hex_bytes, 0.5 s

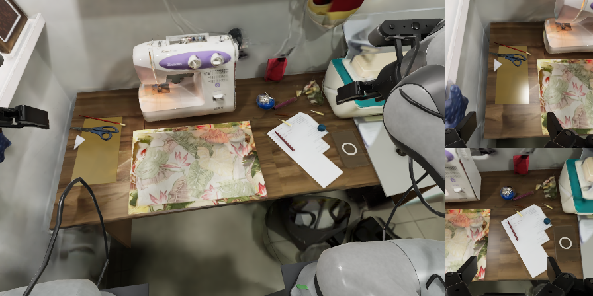R 319 416 411, -6 86 50, 99 0 12, 88. L -392 425 323, -4 88 48, 99 -1 11, 88. Camera 817, 3 84 55, 100 -3 0

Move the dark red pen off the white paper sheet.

7C87BDACF812703714000800800800800800800000
